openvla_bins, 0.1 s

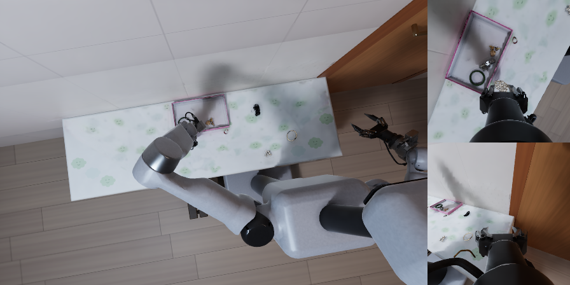R 710 -113 1067, -45 -60 66, 84 -54 8, 88. L -122 -15 1210, -1 9 100, 57 82 -7, 49. Camera 1284, 0 -8 -100

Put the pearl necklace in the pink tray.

128 128 128 128 128 128 255 130 123 128 129 129 132 131
